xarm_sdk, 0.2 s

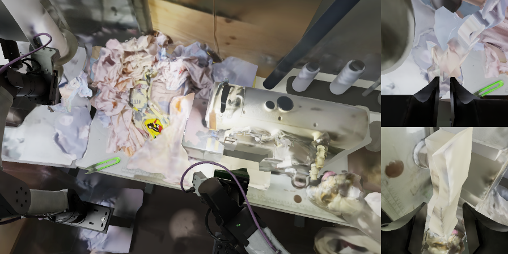R 207 -212 84, 75 -1 -66, 66 1 75, 52. L 306 393 194, 53 0 -85, -3 -100 -1, 14. Camera 7 -95 867, 39 9 -91, 21 -98 0
right.set_servo_cartesian([207.3, -211.9, 84.0, 131.3, 0.8, 89.8])
right.set_gripper_position(504)
left.set_servo_cartesian([306.0, 393.1, 193.8, -179.0, -31.8, -2.2])
left.set_gripper_position(137)

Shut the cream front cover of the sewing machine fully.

right.set_servo_cartesian([210.1, -209.6, 89.0, 130.9, 1.0, 90.3])
right.set_gripper_position(498)
left.set_servo_cartesian([306.0, 393.1, 193.8, -179.0, -31.7, -2.1])
left.set_gripper_position(0)
